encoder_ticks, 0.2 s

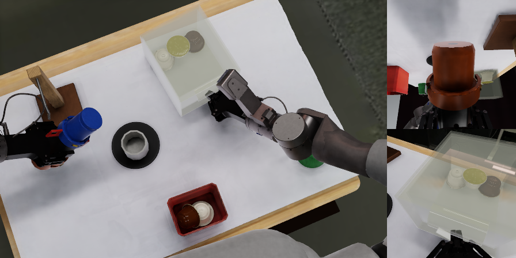R joints 15 49 -63 -84 47 -3 -10, 446 -179 39, 72 40 -56, 48 -88 0, 0. L joints -78 41 121 -61 122 19 53, 441 158 138, -3 -73 -68, 100 -3 0, 48. Camera 97 9 1214, 24 -10 -97, -39 -92 0
2216,2602,1333,1093,2579,2018,1932,0,1164,2515,3423,1354,3432,2264,2648,48

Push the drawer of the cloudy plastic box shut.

2226,2591,1335,1108,2580,2021,1939,0,1164,2515,3423,1354,3432,2264,2648,34
